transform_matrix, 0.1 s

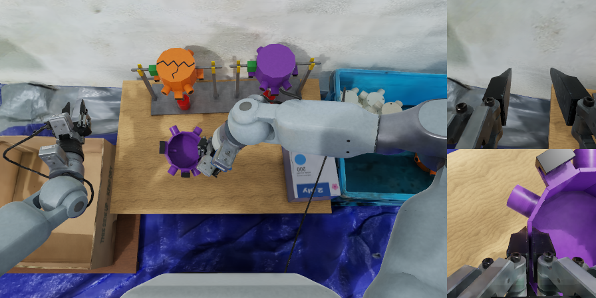R 368 84 291, -6 45 -89, 46 81 37, 4. L 515 427 383, 93 18 -31, 19 -98 0, 38. Camera 143 1 1184, 28 1 -96, 0 -100 -2
right matrix: -0.888 0.456 -0.064 0.368 0.382 0.807 0.449 0.084 0.256 0.375 -0.891 0.291; gripper: 0.004
left matrix: 0.307 0.190 0.933 0.515 0.059 -0.982 0.180 0.427 0.950 0.000 -0.313 0.383; gripper: 0.038

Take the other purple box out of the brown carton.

right matrix: -0.776 0.601 -0.191 0.368 0.538 0.789 0.295 0.101 0.328 0.126 -0.936 0.271; gripper: 0.000
left matrix: 0.299 0.205 0.932 0.517 0.063 -0.979 0.195 0.430 0.952 0.001 -0.306 0.384
